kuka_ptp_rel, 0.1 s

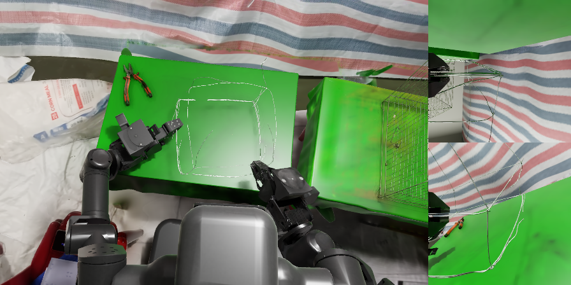R joints 31 -42 29 -141 -138 -30 -12, 341 -108 163, 80 46 -40, -55 29 -78, 3. L joints -14 22 -2 -59 82 63 -33, 498 150 99, 55 -83 -1, 1 -1 100, 5. Camera 59 12 1246, 31 1 -95, 2 -100 -1

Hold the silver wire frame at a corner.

R: PTP_REL {A1 -0.47, A2 0.60, A3 0.79, A4 -0.04, A5 0.69, A6 -0.65, A7 -0.40}
R: GRIP(0.0)
L: PTP_REL {A1 -0.13, A2 0.00, A3 -0.08, A4 0.18, A5 -0.05, A6 0.02, A7 -0.08}
L: GRIP(0.0)
